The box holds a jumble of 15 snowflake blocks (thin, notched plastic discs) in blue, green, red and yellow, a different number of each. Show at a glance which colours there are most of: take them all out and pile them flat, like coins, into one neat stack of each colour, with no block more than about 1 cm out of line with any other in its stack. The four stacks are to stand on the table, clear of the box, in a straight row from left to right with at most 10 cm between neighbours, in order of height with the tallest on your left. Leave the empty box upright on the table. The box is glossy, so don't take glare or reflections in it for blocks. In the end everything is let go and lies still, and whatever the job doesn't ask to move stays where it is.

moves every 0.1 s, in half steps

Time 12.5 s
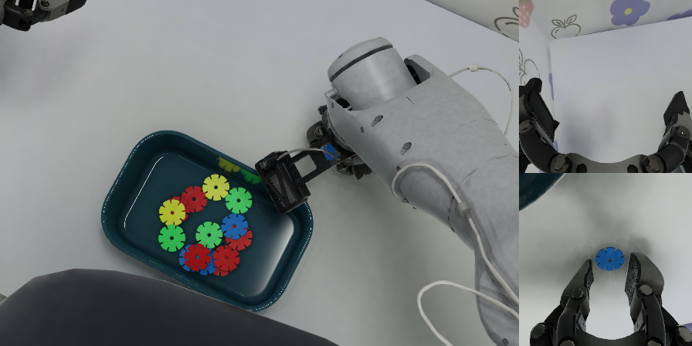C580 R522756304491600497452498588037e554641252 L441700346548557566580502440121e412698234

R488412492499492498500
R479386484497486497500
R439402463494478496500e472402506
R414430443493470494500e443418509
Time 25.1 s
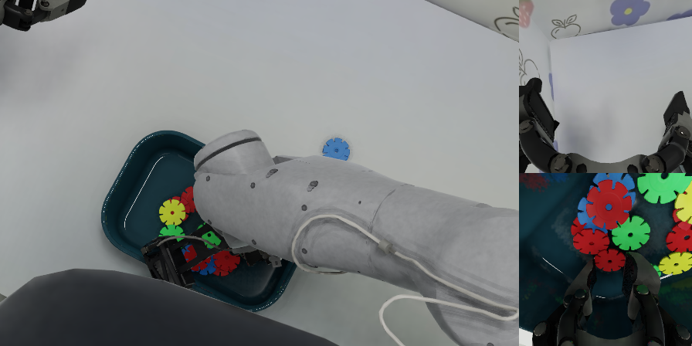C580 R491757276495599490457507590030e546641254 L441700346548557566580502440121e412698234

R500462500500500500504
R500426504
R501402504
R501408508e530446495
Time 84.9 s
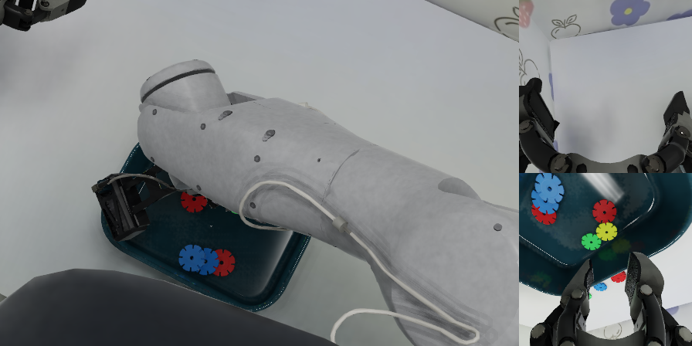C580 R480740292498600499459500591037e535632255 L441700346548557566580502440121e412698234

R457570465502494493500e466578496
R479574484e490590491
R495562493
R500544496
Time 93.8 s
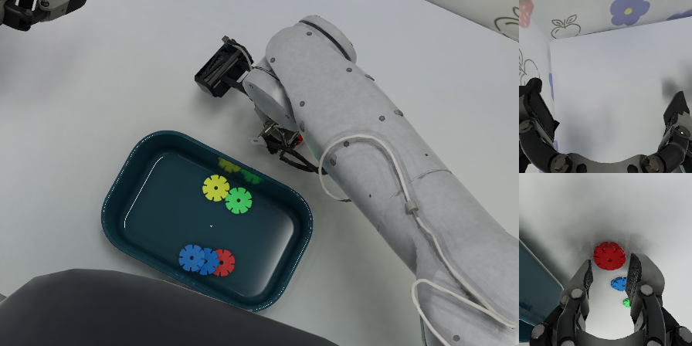C580 R508756311499600499564501576038e543658250 L441700346548557566580502440121e412698234

hold
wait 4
R500498500
R500472500500498500500
R499446498500496500500
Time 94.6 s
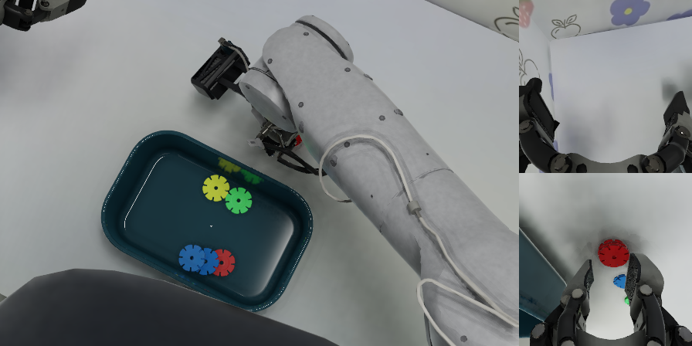C580 R507754310499600499563502577037e545656250 L441700346548557566580502440121e412698234

R495416493501470502500
R490400485500446504500
R480416475500434506500
R475440469500432504500
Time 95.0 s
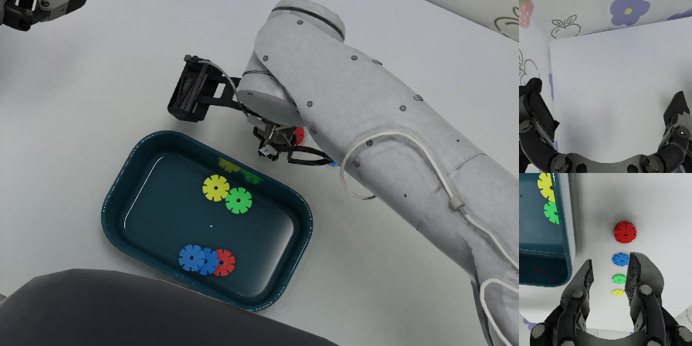C580 R503737305496600497528504596037e553647251 L441700346548557566580502440121e412698234

R469464456497432503500
R464476456497432503500
R463488454494432502500e494498502
R462492455494432502500e488502502
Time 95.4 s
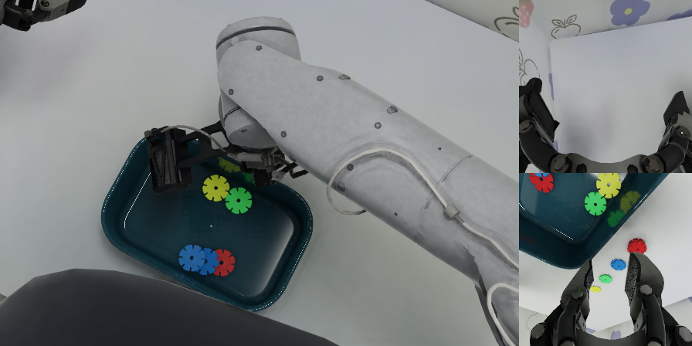C580 R496733296497600491477508597037e552642252 L441700346548557566580502440121e412698234

R451494448495432504500
R451494444494430502500
R440498433494434500500e402368524
R456498429496428491500e385374513
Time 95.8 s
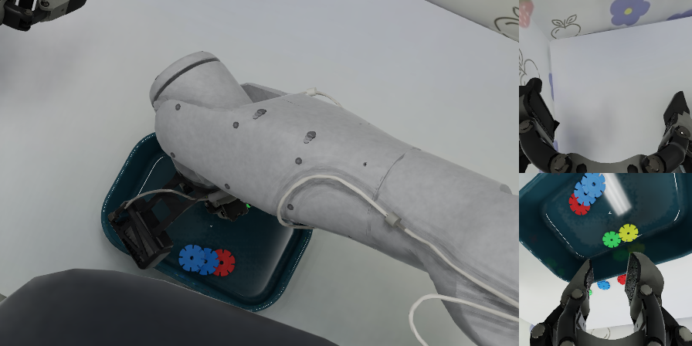C580 R483733284497599486437509577037e543633255 L441700346548557566580502440121e412698234

R463516431500448489500e410436504
R467532440501476491500
R478536464499492498500
R488534481
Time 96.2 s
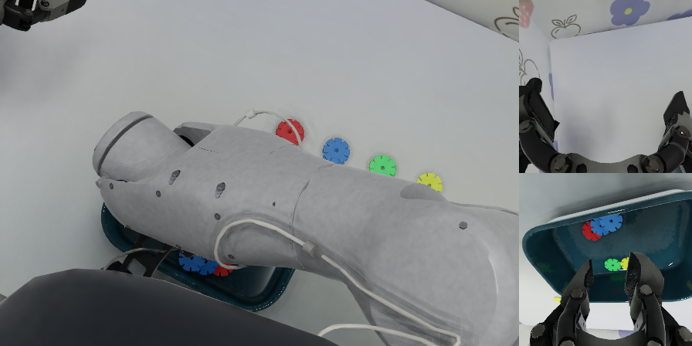C580 R477739274503599486425512565037e532628255 L441700346548557566580502440121e412698234

R500520494
R499506498
hold
hold
R499524496
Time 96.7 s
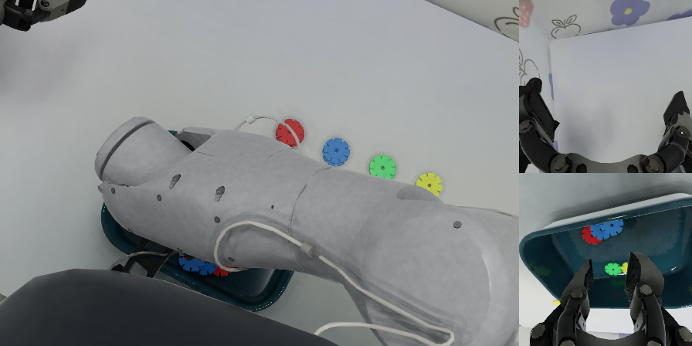C580 R477741273503599486425512565037e531631255 L441700346548557566580502440121e412698234

R497550493
R497564486
R494564485
R496550489
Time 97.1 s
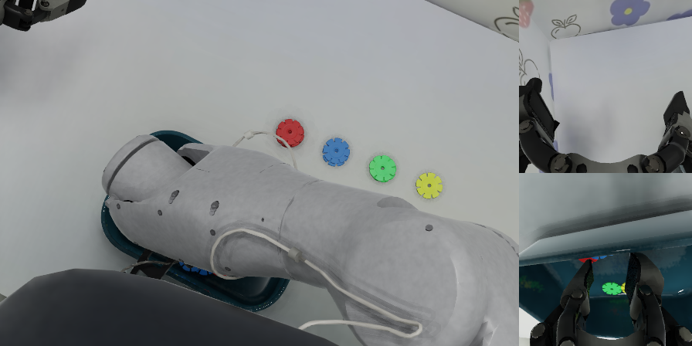C580 R476753271503599486425512565037e529639255 L441700346548557566580502440121e412698234

R496534491e502542495
R499520496e507532495
R500512494
R502508499
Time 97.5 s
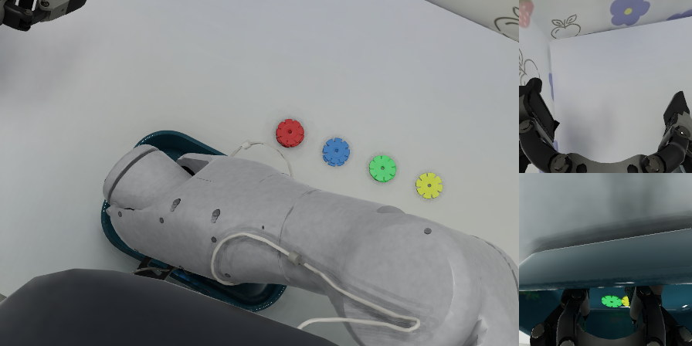C580 R476757270503599485425512565037e529644254 L441700346548557566580502440121e412698234

R503506501
R503504503
hold
hold
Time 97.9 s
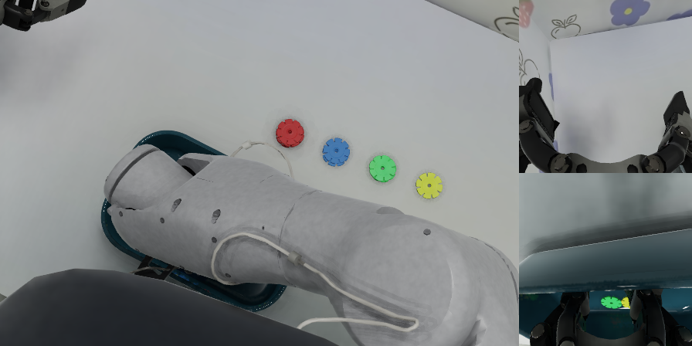C580 R476757270503599486425512565037e529644254 L441700346548557566580502440121e412698234

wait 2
R502500499499502498494
R502500499499502498494
R500500500500500500488
R500500500500498500488
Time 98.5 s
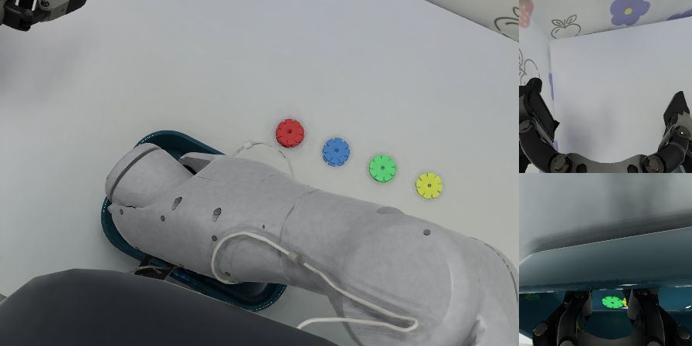C580 R476757271504599485425512565029e529645254 L441700346548557566580502440121e412698234

R500500500500500500489
R499500498500500500494
R500500500500500500494
R501480502500500500494
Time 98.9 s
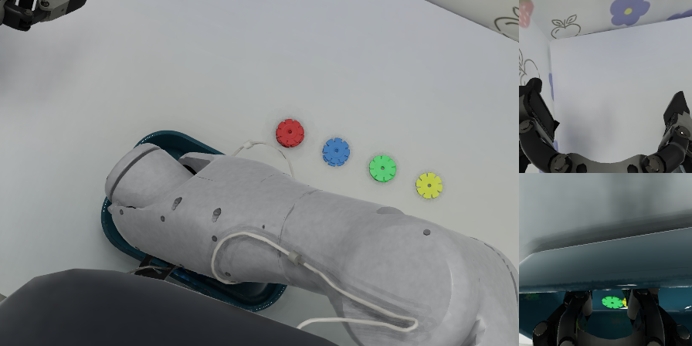C580 R476757270504599485425513565029e530643254 L441700346548557566580502440121e412698234

R501462502500500500504
R502428510
R506404515
R504410518
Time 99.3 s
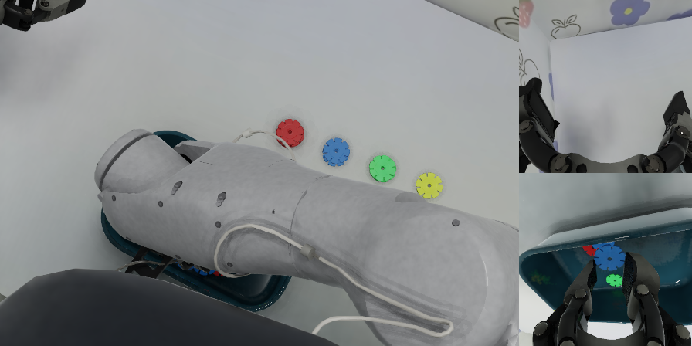C580 R476745270503599484425513565029e532635255 L441700346548557566580502440121e412698234

R506426517
R504460509
R503484507
hold
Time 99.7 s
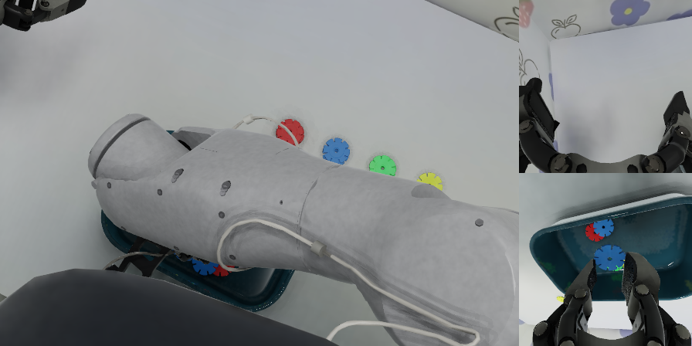C580 R477736272503599485425512565029e534628255 L441700346548557566580502440121e412698234

hold
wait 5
R517500511
R532500522
R564502544501510504500
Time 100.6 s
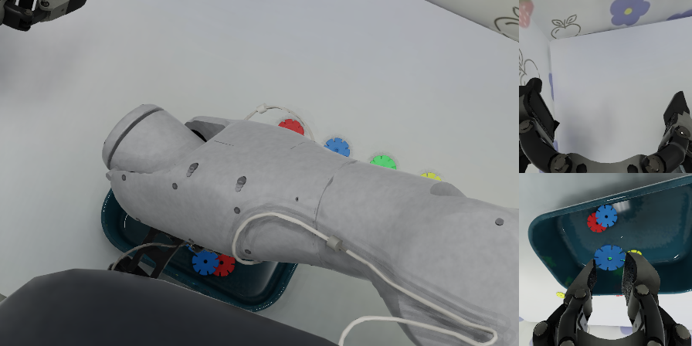C580 R482736276503599486425512565029e538628255 L441700346548557566580502440121e412698234

R585502562502518506500
R607502573503526507500
R611504574504530509500e570490487
R614508575504534511500e561490486
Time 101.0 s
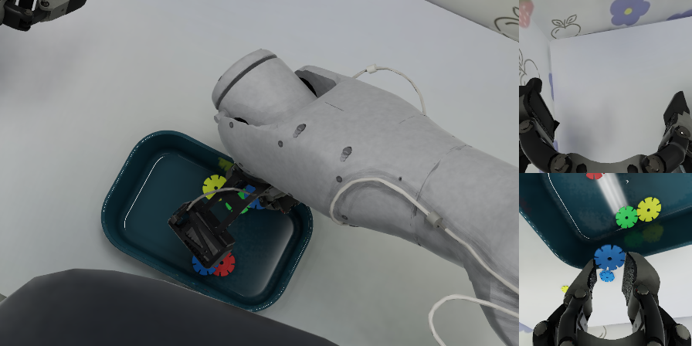C580 R501736290494599488437506578029e551628253 L441700346548557566580502440121e412698234

R618506581507532508500
R606524571507528506500
R588544559504522505500
R557566532501512502500e489542504
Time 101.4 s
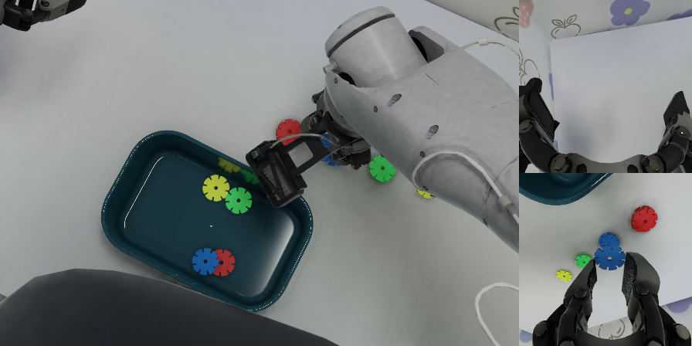C580 R519740303488599493450500587029e559632251 L441700346548557566580502440121e412698234

R535576519501506502500e471544507
R513570506
R504562500
R497548499
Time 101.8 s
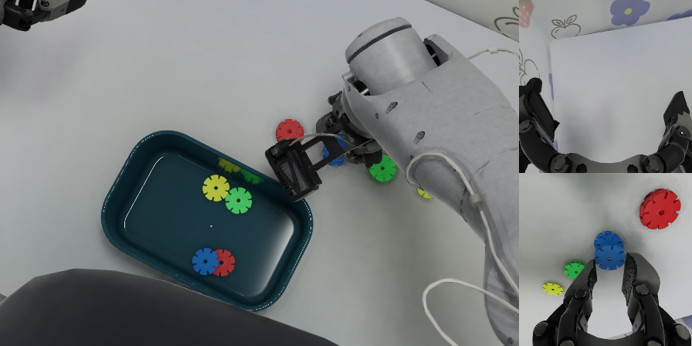C580 R524753306487599494453499588029e554640252 L441700346548557566580502440121e412698234

R497536497
R495518498e480506503
R495508498e484498504
hold
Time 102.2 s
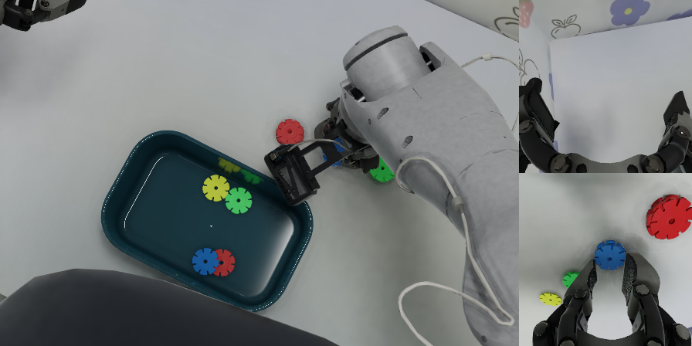C580 R524757305487599493453500588029e551643252 L441700346548557566580502440121e412698234

hold
hold
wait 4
R500500500500500500514
R500500500500500500508
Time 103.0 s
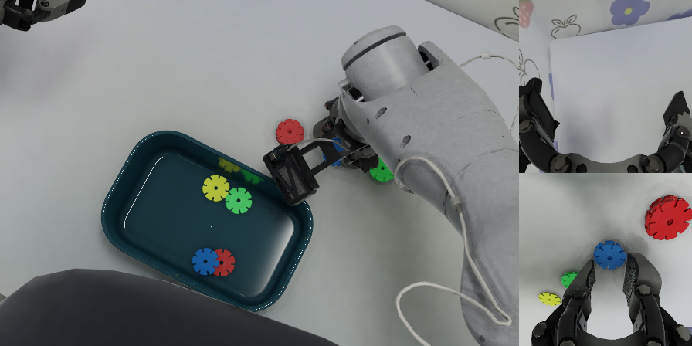C580 R524757305487599494452500588032e551643252 L441700346548557566580502440121e412698234

hold
hold
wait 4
R497478499
R497456497
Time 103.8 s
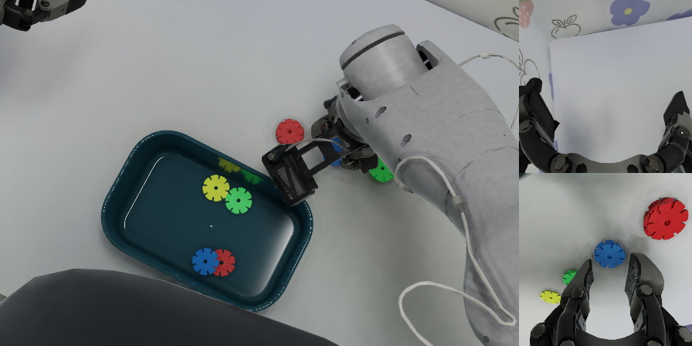C580 R523755305488599494452500588037e551640253 L441700346548557566580502440121e412698234

R482424486499498498500
R465404470497496499500
R432416449494492500500e489408500
R417438433493490498500e467422502
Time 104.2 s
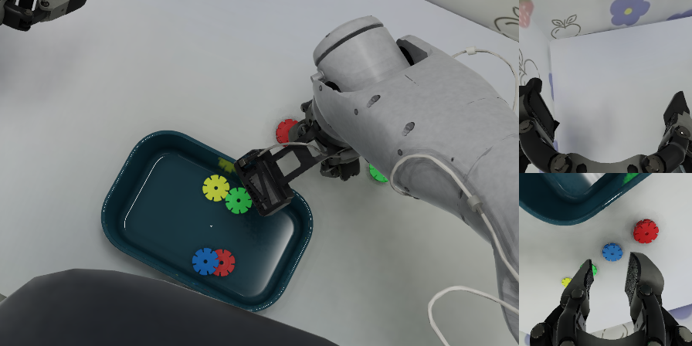C580 R513739297488599490450502587037e552625253 L441700346548557566580502440121e412698234

R403460419492484497500
R398468417492484497500
R395480415492484497500
R395488415492484497500
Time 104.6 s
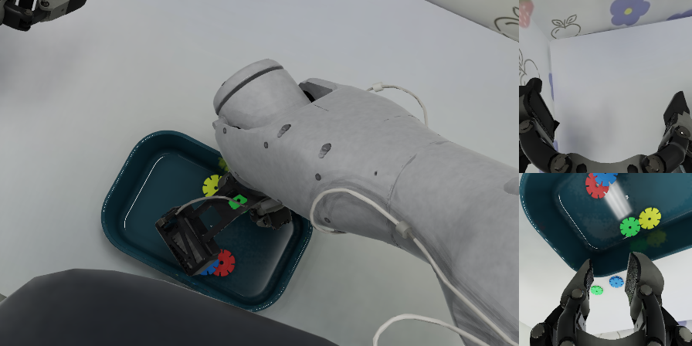C580 R493734281492598484443509581037e542618254 L441700346548557566580502440121e412698234

R412524426493488498500
R430556439496492500500e470562511
R460574455e495584510
R473574468
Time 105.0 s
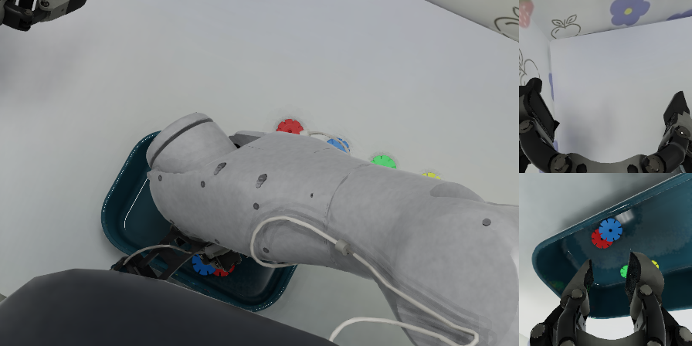C580 R481744271493598482439510578037e536627255 L441700346548557566580502440121e412698234

R490558485
R496542489
R495522493e510534498
R498508494e513524500
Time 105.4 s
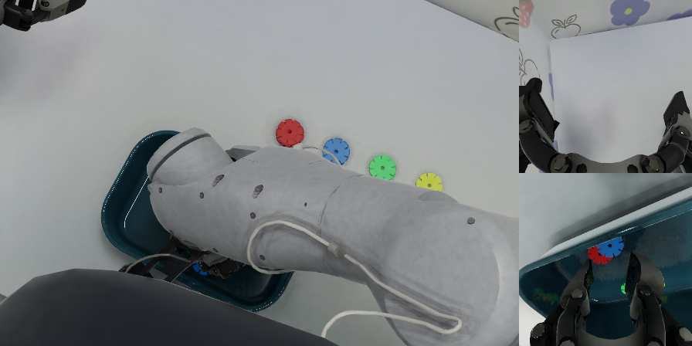C580 R481751270494598482438511578037e536634255 L441700346548557566580502440121e412698234

R496502495
hold
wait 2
R501506497
R501512497
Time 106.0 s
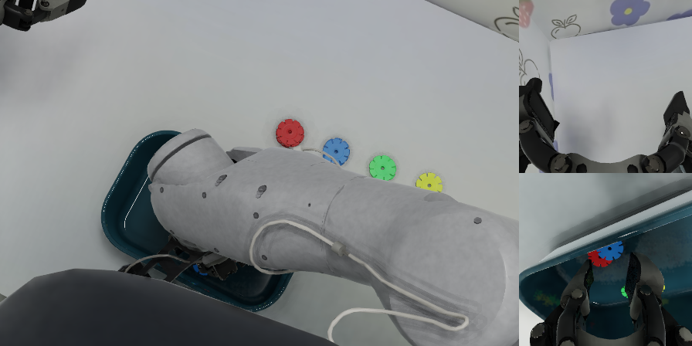C580 R480752270493598481439511578037e536636255 L441700346548557566580502440121e412698234

R501512497
R501512497
R499514498e510526498
R499512498e512526498
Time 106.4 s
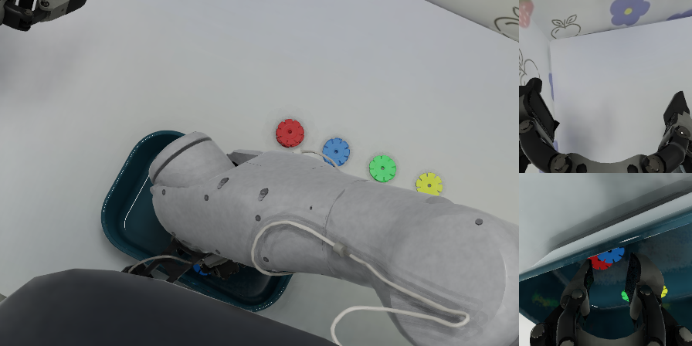C580 R481754270494598481438511578037e537639255 L441700346548557566580502440121e412698234

R496512495
R499514496
R500512496
R499510496
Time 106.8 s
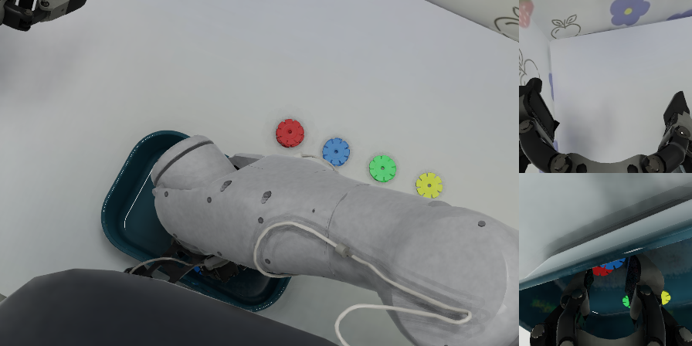C580 R481756269493598481439511578037e538642255 L441700346548557566580502440121e412698234

R499508496
R499506496e507514497
R497506497e507516497
R497504497
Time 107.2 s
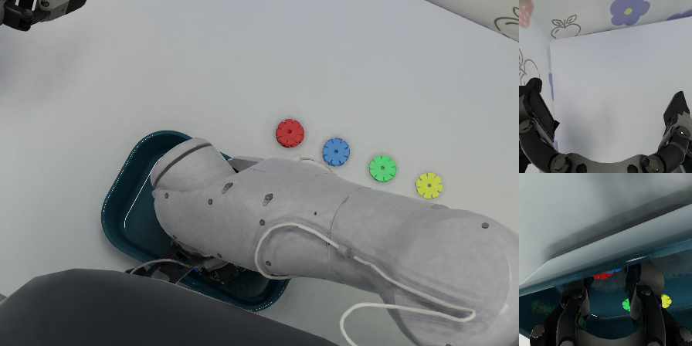C580 R480757269493598481439511578037e538644254 L441700346548557566580502440121e412698234

R499504498
hold
hold
R500500500
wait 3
R500500500500500500494
R500500500500500500494
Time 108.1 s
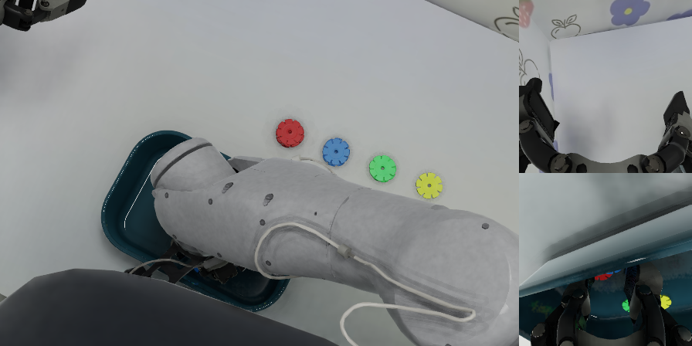C580 R480758269493598481439511578033e538644254 L441700346548557566580502440121e412698234

R500500500500500500488
R500500500500500500488
R500500500500500500488
R500500500500500500494
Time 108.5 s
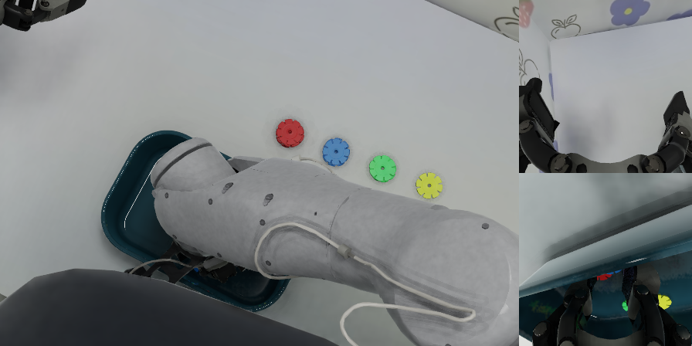C580 R480758269493598481439511578030e538644254 L441700346548557566580502440121e412698234

R500500500500500500494
R501482502500500500494
R501462504500500500504
R504426509
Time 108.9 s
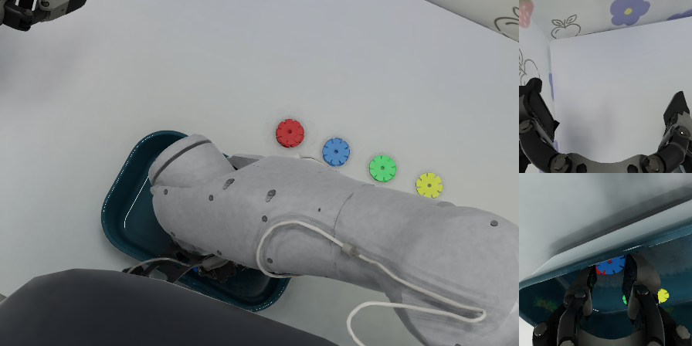C580 R480752269493598480439512578030e540640254 L441700346548557566580502440121e412698234

R505402513
R504408516
R505426513e521452499
R505460507e515478499
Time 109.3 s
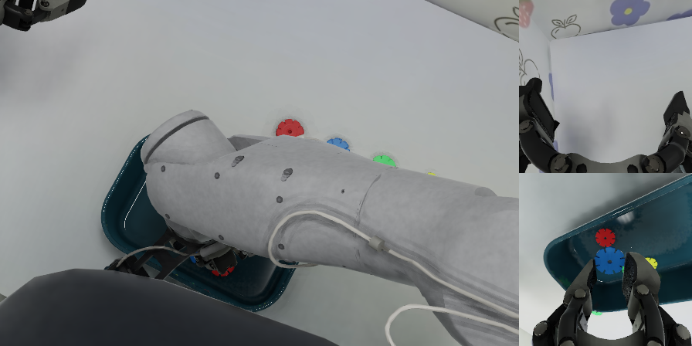C580 R481738270493598481439511578030e543630255 L441700346548557566580502440121e412698234

R500486504
hold
hold
R515486511
R530474523
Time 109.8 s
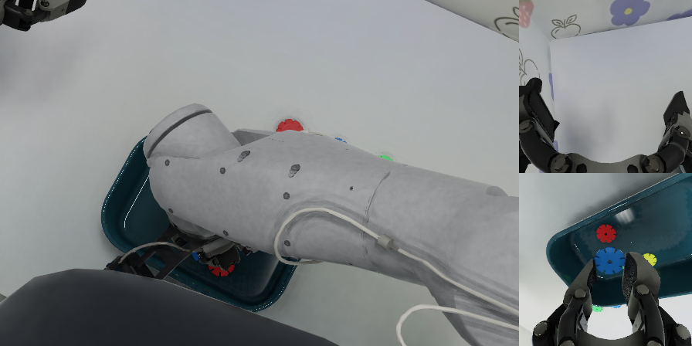C580 R483734272493598480438512578030e546629254 L441700346548557566580502440121e412698234

R567484558501506504500
R595500582503512507500
R614516594504520509500e566516483
R613522590502520512500e543508488
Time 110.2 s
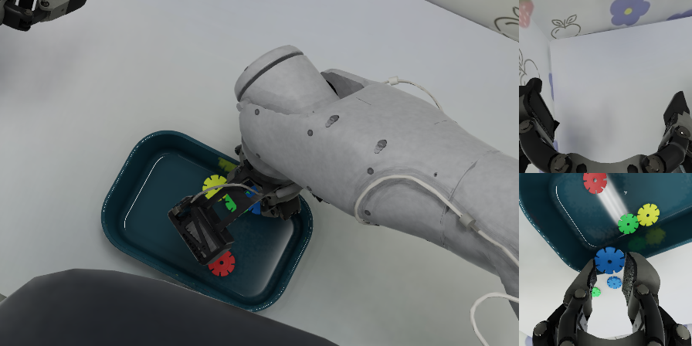C580 R500735288485597483444506582030e556630252 L441700346548557566580502440121e412698234

R616530587501518508500
R613534585502516506500
R583554563501512504500
R560570546501508502500
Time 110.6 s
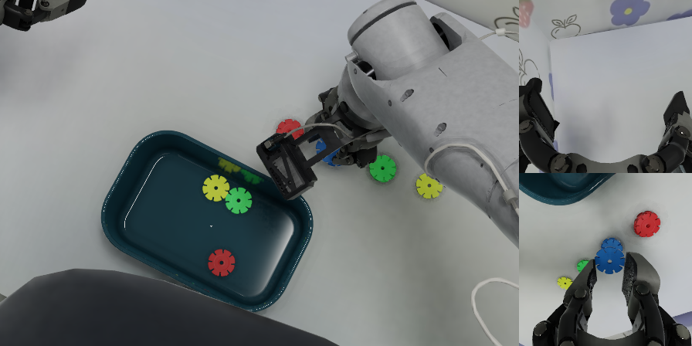C580 R521743303480597486451502587030e558637251 L441700346548557566580502440121e412698234

R527574520e452554509
R509570507e447548507
R503552501
R498538501
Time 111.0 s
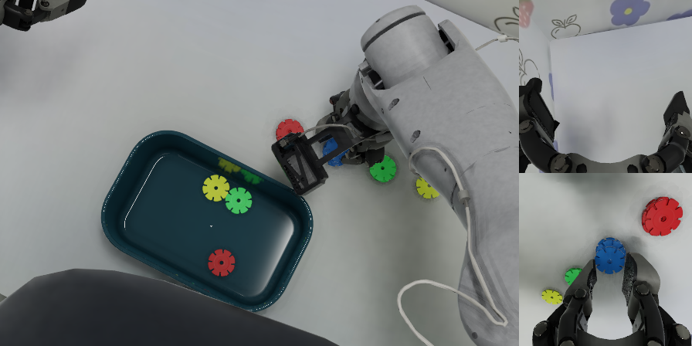C580 R524755305479597486452503588030e551646252 L441700346548557566580502440121e412698234

R496518500
R496506500
hold
hold
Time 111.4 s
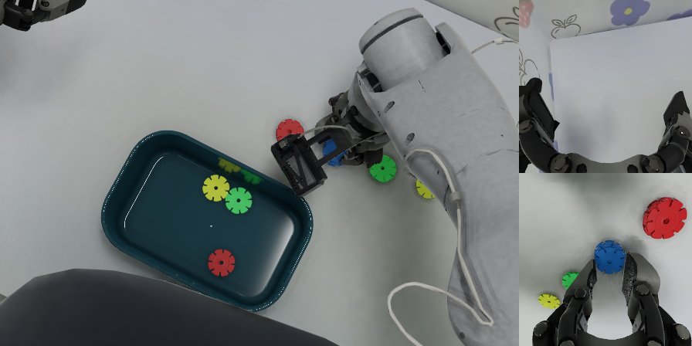C580 R523757305480597486452503588030e550648252 L441700346548557566580502440121e412698234

hold
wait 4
R500500500500500500514
R500500500500500500508
hold
